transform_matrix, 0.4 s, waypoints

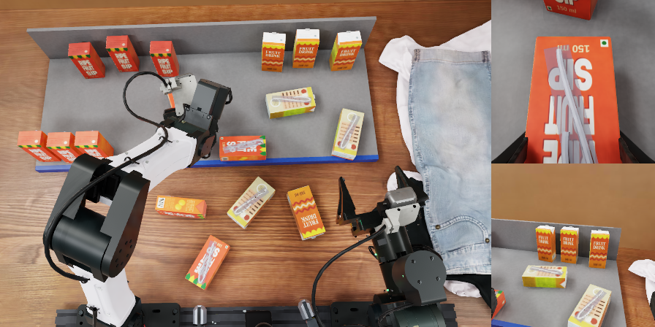R 237 -203 200, 98 19 -2, 19 -98 0, 93. L 436 148 51, 61 29 -74, 33 -94 -10, 46. Camera 38 2 901, 31 1 -95, -1 -100 -2
right matrix: 0.021 0.194 0.981 0.237 0.003 -0.981 0.194 -0.203 1.000 -0.001 -0.021 0.200; gripper: 0.093
left matrix: 0.723 0.326 0.609 0.436 0.181 -0.940 0.289 0.148 0.667 -0.099 -0.738 0.051; gripper: 0.046

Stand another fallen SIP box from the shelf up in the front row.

right matrix: 0.020 0.194 0.981 0.237 0.002 -0.981 0.194 -0.203 1.000 -0.002 -0.020 0.200
left matrix: 0.837 -0.127 0.533 0.431 -0.382 -0.832 0.402 0.158 0.392 -0.540 -0.745 0.111; gripper: 0.040
